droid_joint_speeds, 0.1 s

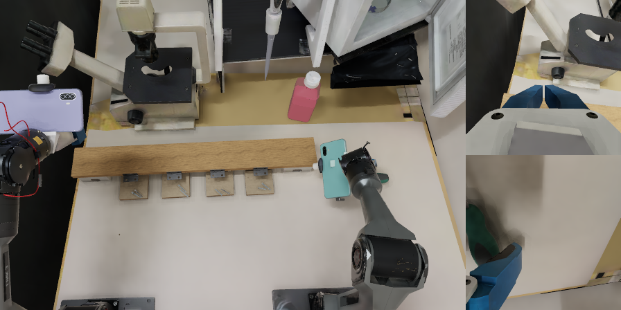R joints -9 98 -56 -34 43 64, 339 -469 28, 21 -43 -88, 97 2 22, 53. L joints 1 79 -91 1 64 127, 393 288 283, 67 -1 -74, 11 -99 12, 2. Camera 31 -43 973, 38 -2 -92, -4 -100 1

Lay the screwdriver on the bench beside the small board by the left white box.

[-0.01, 0.03, 0.02, -0.03, -0.05, 0.04, 0.58, 0.00, 0.00, 0.00, 0.00, 0.00, 0.00, 0.98]
